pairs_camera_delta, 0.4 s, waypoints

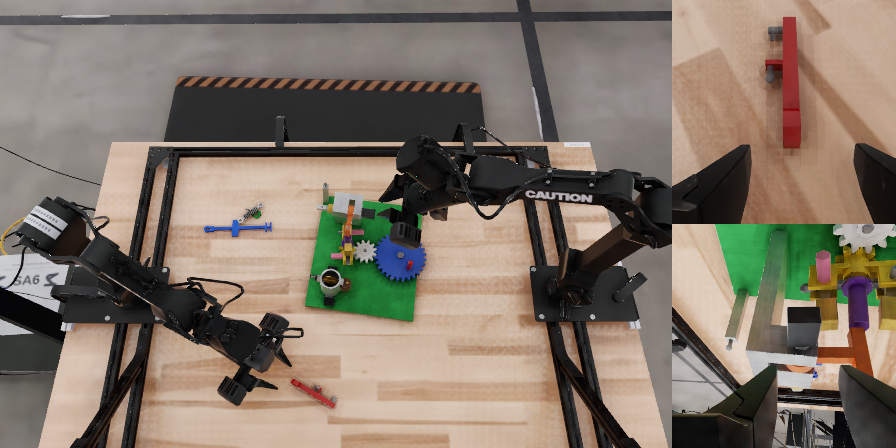R 94 -34 970, -61 16 78, -15 94 -31, 27. L -111 297 958, 63 61 47, -50 79 -36, 44. Camera 1042, -1 -42 -91

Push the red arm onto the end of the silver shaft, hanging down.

R: position x=+0 y=+0 z=+0 grip=-1 | L: position x=+3 y=+1 z=+2 rotation rx=-0.4 ry=+0.3 rz=-0.1 grip=-23
